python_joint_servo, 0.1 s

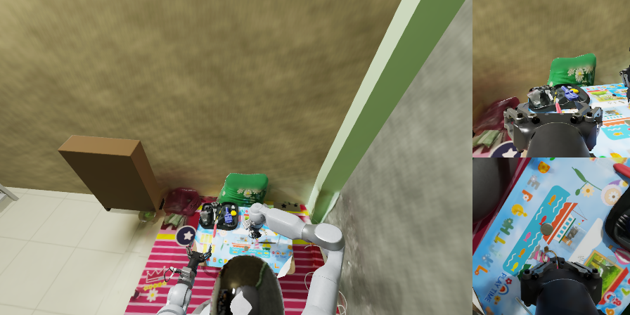R joints 31 67 -82 80 10 -22 -67, 499 -64 37, -1 0 -100, 83 56 -1, 3. L joints 100 -79 -36 -128 -9 14 5, 417 223 124, 95 -12 -27, -13 -99 -2, 97. Camera -43 26 1274, 70 4 -71, 9 -100 3
right.servo_j([0.536, 1.177, -1.432, 1.404, 0.183, -0.385, -1.176])
right.gripper.move(0.003)
left.servo_j([1.744, -1.383, -0.630, -2.236, -0.157, 0.242, 0.092])
left.gripper.move(0.097)

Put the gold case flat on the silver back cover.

right.servo_j([0.541, 1.194, -1.441, 1.430, 0.199, -0.425, -1.160])
right.gripper.move(0.000)
